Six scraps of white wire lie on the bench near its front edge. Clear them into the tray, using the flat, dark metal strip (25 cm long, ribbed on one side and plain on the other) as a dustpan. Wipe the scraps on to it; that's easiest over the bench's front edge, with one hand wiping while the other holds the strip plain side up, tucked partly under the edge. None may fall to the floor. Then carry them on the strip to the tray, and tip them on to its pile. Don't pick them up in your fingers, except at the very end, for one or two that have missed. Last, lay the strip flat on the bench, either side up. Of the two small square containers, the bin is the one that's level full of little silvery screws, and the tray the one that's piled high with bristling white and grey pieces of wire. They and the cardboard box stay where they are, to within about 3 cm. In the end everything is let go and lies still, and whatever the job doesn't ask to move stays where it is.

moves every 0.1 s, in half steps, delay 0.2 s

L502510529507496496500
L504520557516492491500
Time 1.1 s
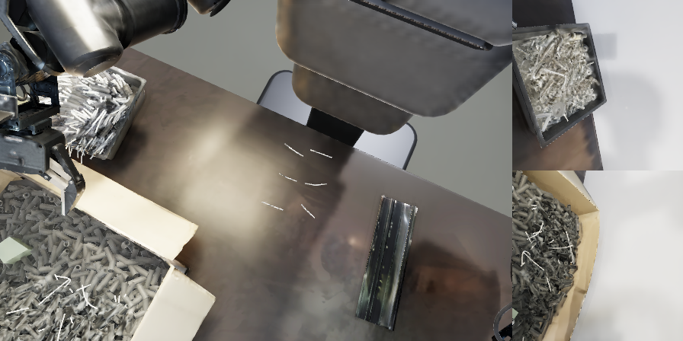C575 R419649275484560421402498519107e477642371 L565679200445556438425501567107e613639316

L499526573518492490500e525476537
L497524574518492490500e533472532
L502528579519494489500
L498524576518494492500
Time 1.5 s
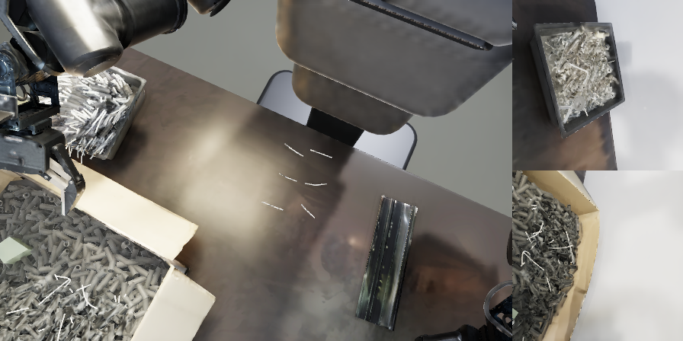C575 R419649275484560421402498519107e477642371 L566682208452563439421499562107e614637320

L500526575518492492495
L499524573518492492495e517478523
L499524573520492491500e523478517
L502524574519494489500
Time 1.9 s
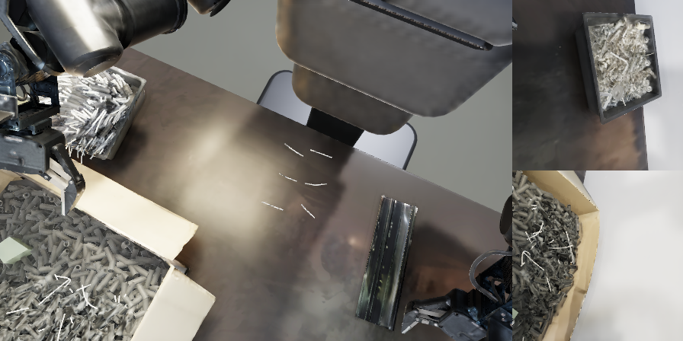C575 R419649275484560421402498519107e477642371 L567688225461575447417497556105e616633328

L497524574518494490500
L498524576518492492500
L500524575518492492500e499484523
L499524573518492490500e503484519
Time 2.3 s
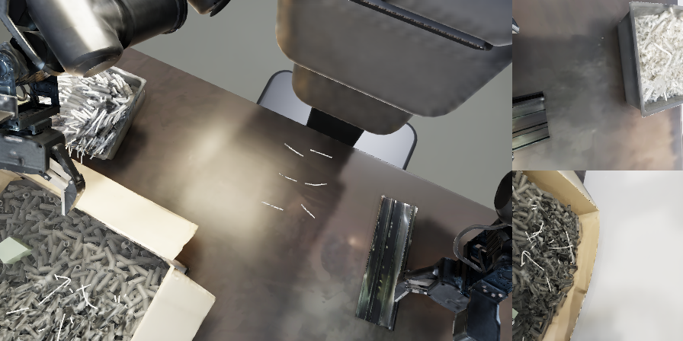C575 R419649275484560421402498519107e477642371 L569693239470584455414496550102e617629332

L502524574519494489500
L499524573518492492495
L499522573518490492495
L500524575520492491500e489488522
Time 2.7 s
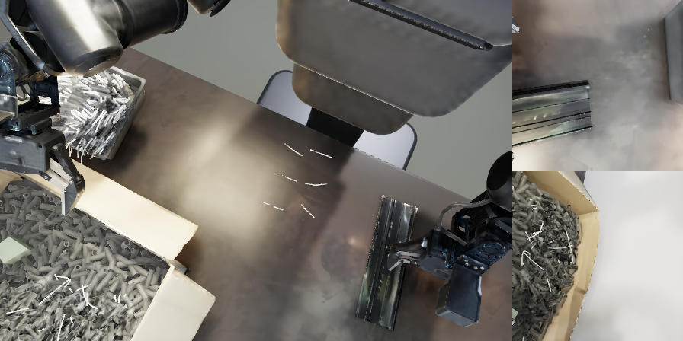C575 R419649275484560421402498519107e477642371 L570697252479591464411497545102e616627336

L499522573518492492500e494488517
L504526573518492490500
L501524572518492492500
L497516549513496495500
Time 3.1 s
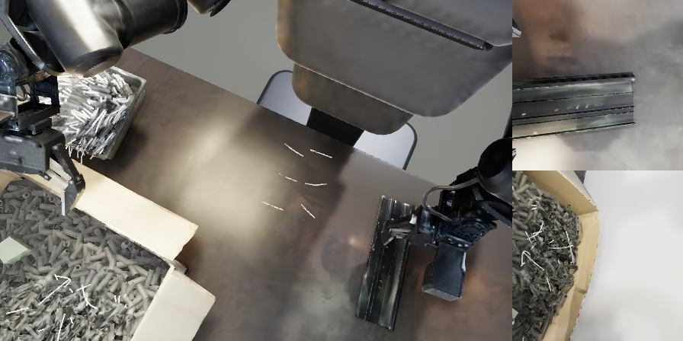C575 R419649275484560421402498519107e477642371 L571703267488596475407498538098e612625341

L502512538511496494500
L501512538510496497500
L504514537510496497500
L501510531507496496500
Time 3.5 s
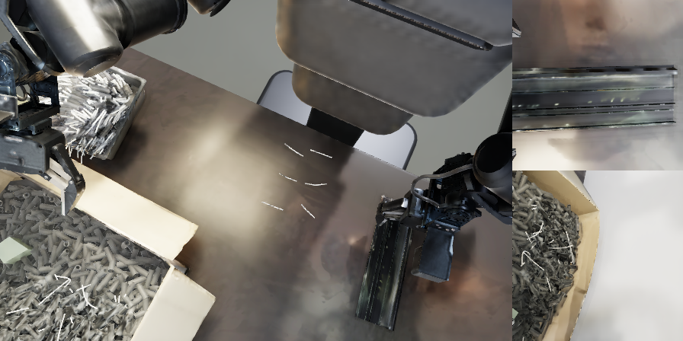C575 R419649275484560421402498519107e477642371 L571706277493598484406499534098e611623343

L499508523505498497500
L496508523506498499500
L499506519506498499500e517498493
L501506518e520498491
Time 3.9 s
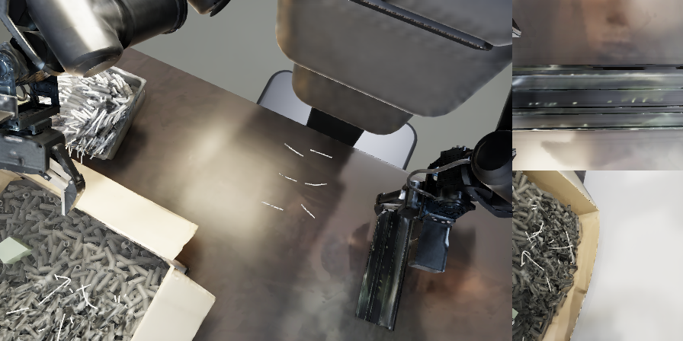C575 R419649275484560421402498519107e477642371 L571707282496599488405500532098e612622344

L506508515503500496500
L502506520505500497500
L499504514e518500490
L498502505e521500488
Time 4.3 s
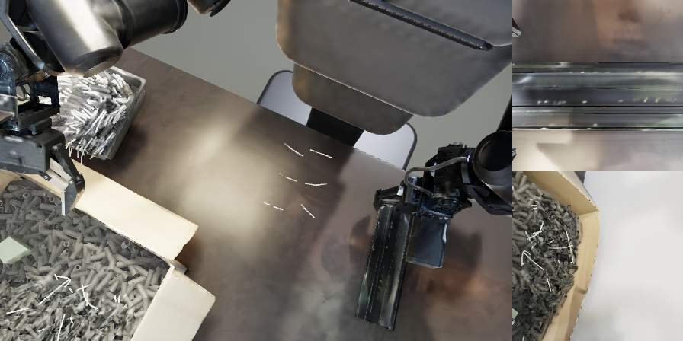C575 R419649275484560421402498519107e477642371 L571708285497599490405500530098e614621344

L502502504
L497500504
L497500504
L497500504
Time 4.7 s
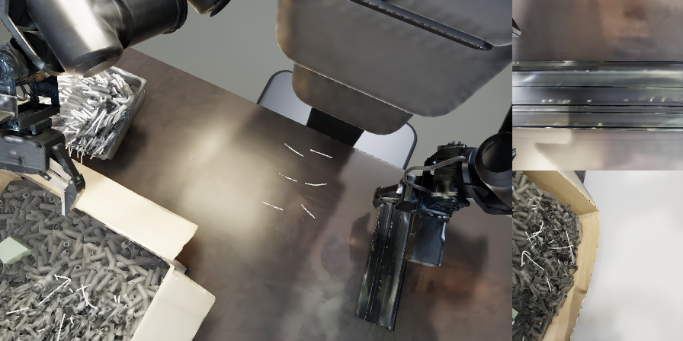C575 R419649275484560421402498519107e477642371 L571709286497600491405500530098e616621343

hold
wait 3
L501516502
L502526504
L500528504
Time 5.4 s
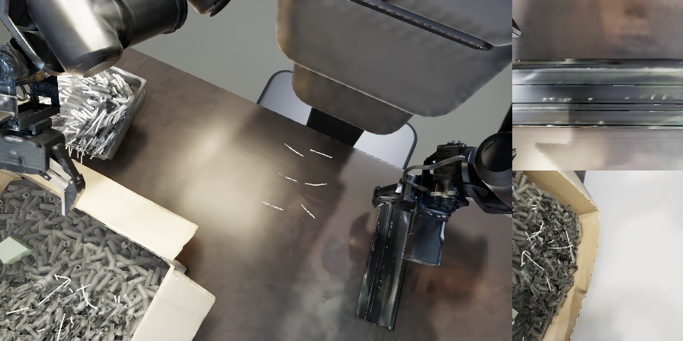C575 R419649275484560421402498519107e477642371 L571709286497600492405500530098e616621342

L498522501e529504475
L497518499500498500500e536504469
L504510498
L499508498
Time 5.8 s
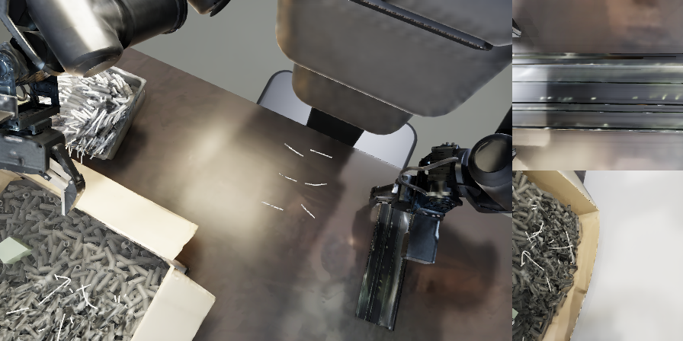C575 R419649275484560421402498519107e477642371 L571714287497600492404500529098e620622340

L498512496
L498512496e528504471
L498510496e534502466
L501512497
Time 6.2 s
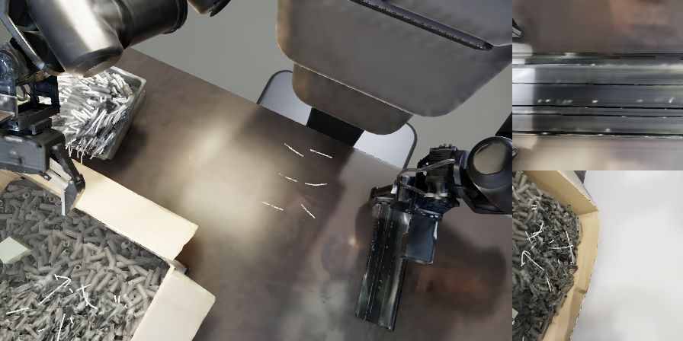C575 R419649275484560421402498519107e477642371 L571716288497600492404500529098e622622337

L496506497
L498504496500500500495
L500502496500500500494
L500502496500500500494
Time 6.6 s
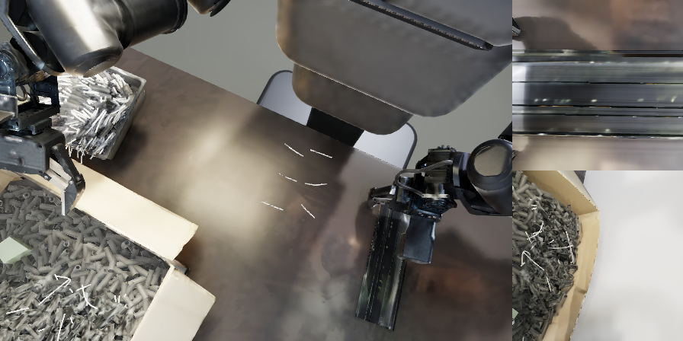C575 R419649275484560421402498519107e477642371 L571717288498600492404500530100e626622333

L500502496498500501494
L500502496498500501505
L501502497
L501504497
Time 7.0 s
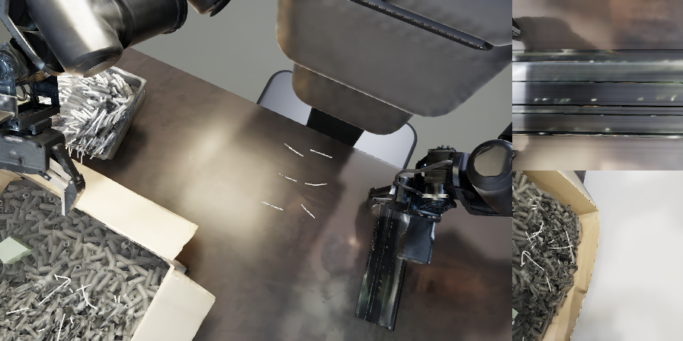C575 R419649275484560421402498519107e477642371 L571717288498600492405500530100e626622333

L501504497
L501502497
L501502497
L500502496
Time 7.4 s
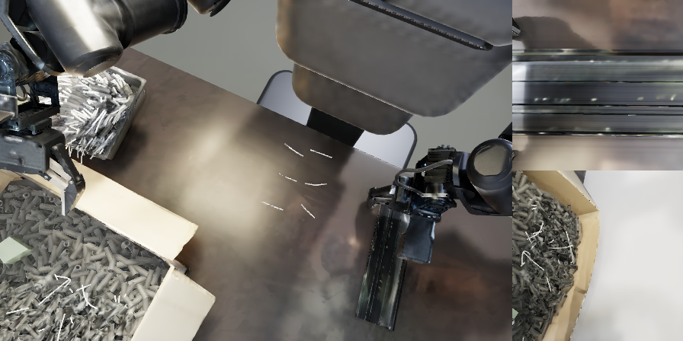C575 R419649275484560421402498519107e477642371 L571717288497600492405500530100e626622333

L500502496
L501488497500500500490
L502472499
L503478496497498499460
L503494494497498499460e509496495
L503500494499498498460e509500491
L503500496500500500460
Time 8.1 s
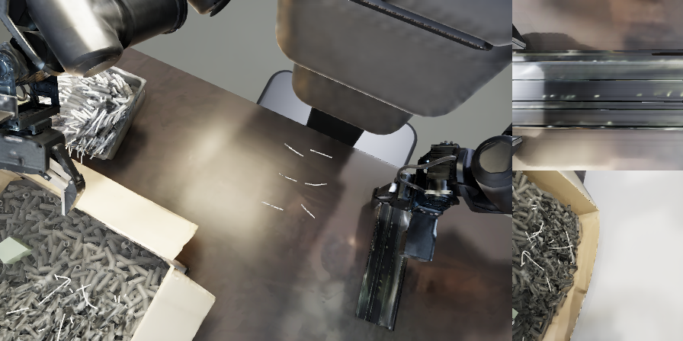C575 R419649275484560421402498519107e477642371 L571714288497600492405500530079e627621334

L498500496500500500460
L498500496500500500460
L500484496
L501468497
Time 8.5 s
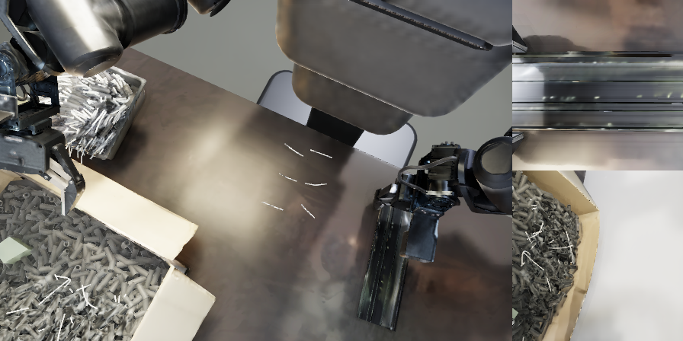C575 R419649275484560421402498519107e477642371 L571714288498600492405500530076e628621333

L502452495
L504444495e519480501
L504464495e520486496
L508490493
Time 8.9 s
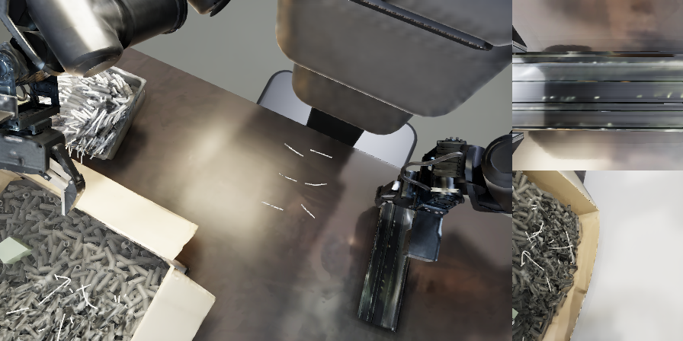C575 R419649275484560421402498519107e477642371 L570707288497600493405500530076e628620334

L506498494
L506498494
L506498494
L504498495
hold
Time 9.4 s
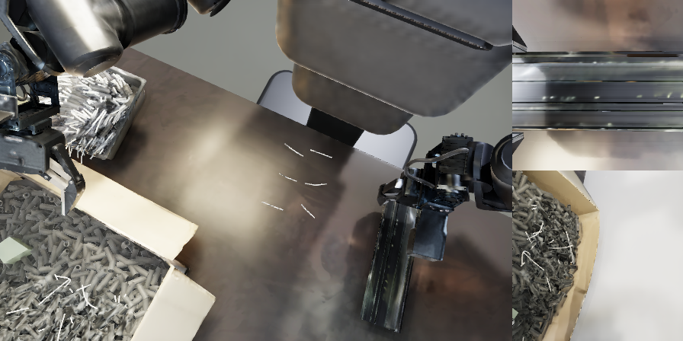C575 R419649275484560421402498519107e477642371 L571704288497600492405500530076e630618334

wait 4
R523502504491490509500 L497494499506506515490
R545502507482480517500 L494486497513512527490
R556518519484478516500 L503484489515514528490
R554522523485480515500e554446589 L500484488515512528490
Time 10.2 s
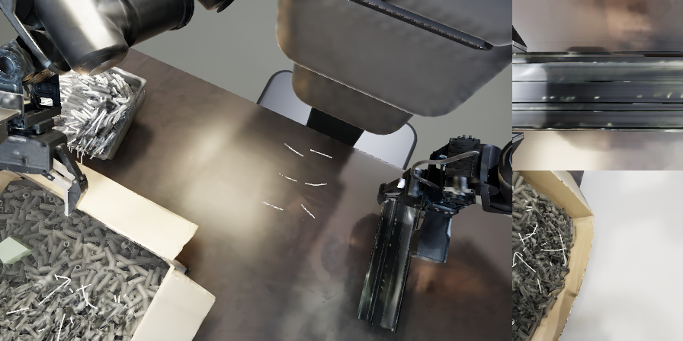C575 R422647274485554417401493513107e481641374 L570703288489599496406491532076e633617331

R553522521485480515500e528438592 L504486486513512527490
R555522525487476518500 L500486488514514529490
R557522521485476518500 L502484492515514528490
R555520518484478516500e492452557 L501484493517514527490
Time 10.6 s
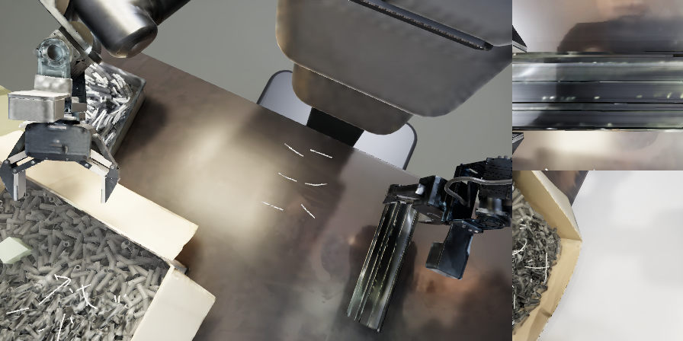C575 R432648276493539408402480499107e493632389 L568699287467594510414466539076e641614322

R554520516484478516500e471454555 L498484492517516527490
R560520517485474518500 L498482492519516526490
R557518517485474518500 L501482493520516523490
R553514514485476518500e453478523 L498480492520518523490
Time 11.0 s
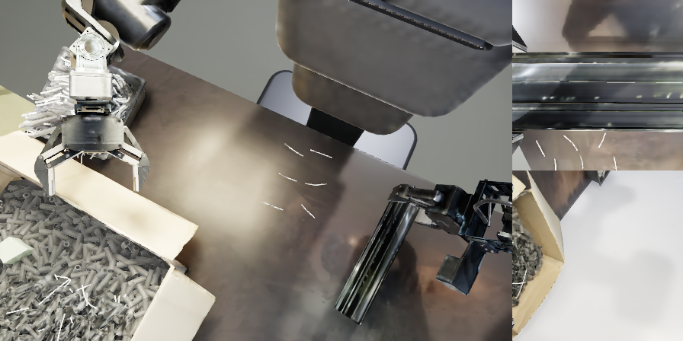C575 R444649278505525403407465486107e492623399 L567695288450582527429443541076e648611310

R553514510483476519500e441480521 L496480497520520523490e514490417
R559518511483474519500 L494480506521520522490e509488417
R555516509483476519500 L498480508523522521490
R550512507483476519500e464512488 L495478507523522521490
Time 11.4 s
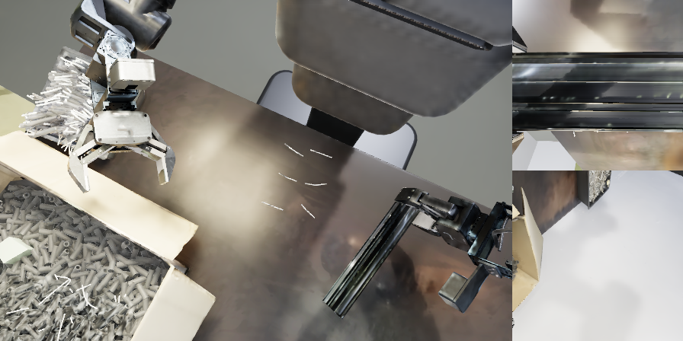C575 R455651280519513403417449477107e484621402 L566689287440566545446425539076e650610295

R548512504480476518500e459516484 L495478507524522519490
R549516503481474520500 L496476509524524519490
R547516499481476520500 L495476507523524517490
R545512498478476519500 L493476508523524517490
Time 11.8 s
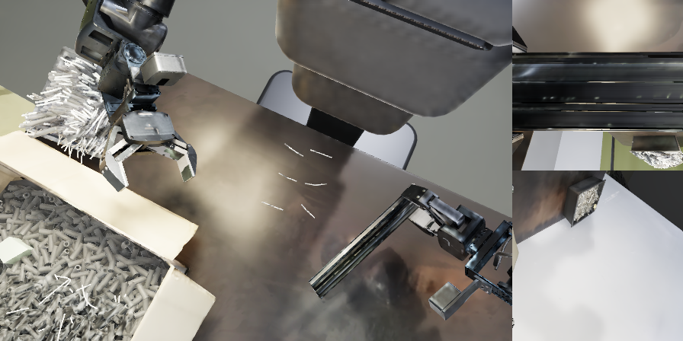C575 R467653282536504407430435471107e479623399 L566684289440547565465412532076e649610281

R544514497478476519500 L493474508524524519490
R543516495479478520500 L493474508523524517490
R544514492478478519500 L493474508523524517490
R543514490478478519500e478528455 L493474508524524519490
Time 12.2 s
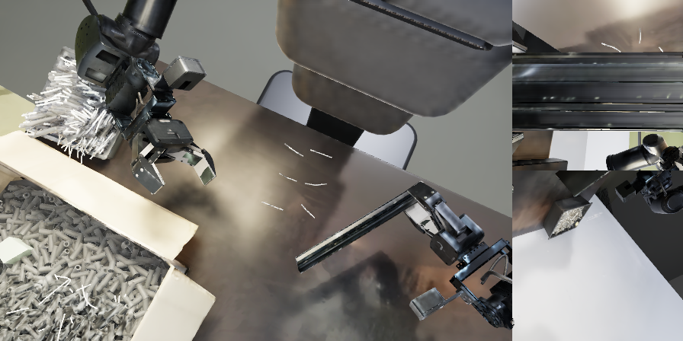C575 R477657283552497415446421470107e475629392 L565678290448526581482404520076e644614271

R540516490478478519495e473524455 L492474511526524518490
R542518493479476520495 L492474511526524518490
R540518490478476519495 L495486507513514511490
R538514486477478517500e497528445 L497500504504506503490
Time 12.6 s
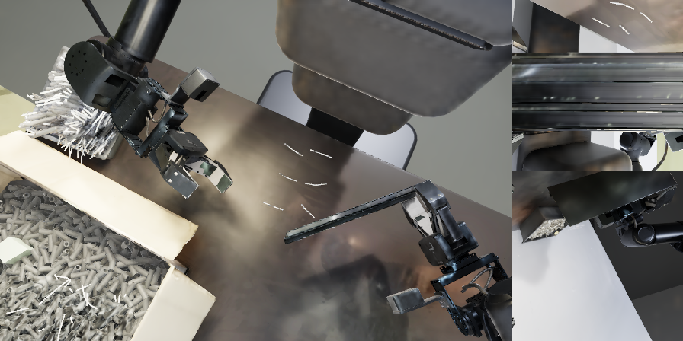C575 R487661283567494426464410474105e472635383 L564672292461505592497400504076e638617264

R536514483478478519500e482516460
R542514489477476520500 Le498494488
R526504493486486512500 L499500503e499492489
R523500492487488509500e469494497
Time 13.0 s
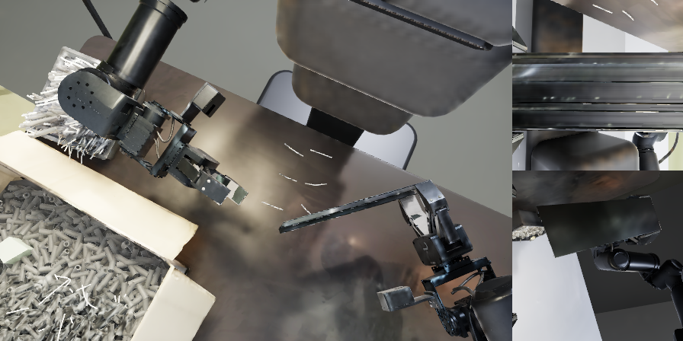C575 R496666282579494439480403483101e471640374 L564671292465500593500400500076e635619262

R528512496486484512500e448488501
R533512502489482513500
R519506501493490508500
R515504499494492506500e461488499
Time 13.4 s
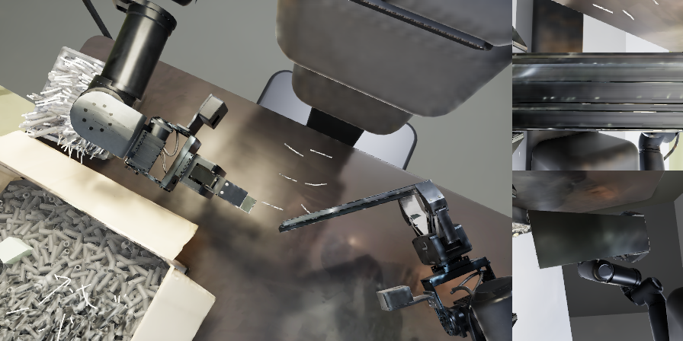C575 R502668280585496448490401491101e465639372 L564671292465500594500400500076e635618261

R514506497492492507500e452486496
R515510503495490507500
R513506502496492505500
R509502500496494505500
